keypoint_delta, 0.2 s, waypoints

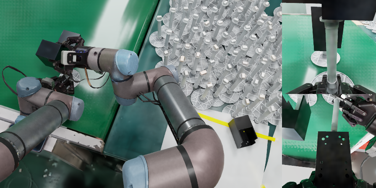R -306 844 502, -89 34 32, -30 10 -95, 63. L -313 1055 511, 26 50 83, 95 0 -30, 21. Camera 1099, 0 93 38, 100 0 0

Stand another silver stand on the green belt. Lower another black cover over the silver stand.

R502523503489504462513496537 L500505500480500506520500493
